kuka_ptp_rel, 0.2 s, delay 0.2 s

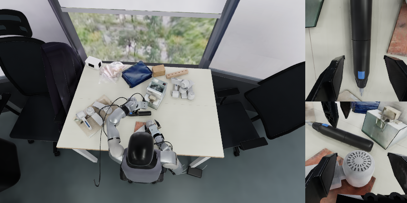R joints -1 -21 29 -48 8 48 -11, 265 -29 83, 87 41 -28, 46 -87 17, 71. L joints -96 35 -87 33 -30 42 -65, 357 71 73, 7 -14 -99, -99 -10 -6, 52. Camera -177 -44 1176, 49 1 -87, 6 -100 2

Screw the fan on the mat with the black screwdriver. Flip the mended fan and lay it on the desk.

R: PTP_REL {A1 -2.01, A2 2.35, A3 -0.11, A4 -0.34, A5 0.46, A6 5.66, A7 -0.97}
R: GRIP(70.1)
L: PTP_REL {A1 2.70, A2 -2.04, A3 -0.02, A4 3.27, A5 0.48, A6 -2.02, A7 1.82}
L: GRIP(51.6)
